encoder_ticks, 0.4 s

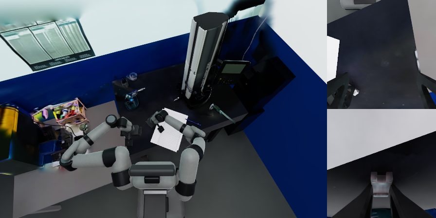R joints -36 19 -55 -96 -118 -61 -25, 448 60 13, 32 30 -90, -69 72 0, 21. L joints -21 81 -21 -142 -21 -48 -84, 297 171 135, -2 -2 -100, 2 100 -2, 89. Camera -97 -49 1268, 46 0 -89, -1 -100 -1
1638,2263,1425,953,706,1351,1766,21,1814,2971,1808,428,1804,1506,1094,89

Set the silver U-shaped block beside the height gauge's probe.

1628,2271,1454,933,771,1327,1709,0,1816,2973,1807,421,1802,1512,1095,89
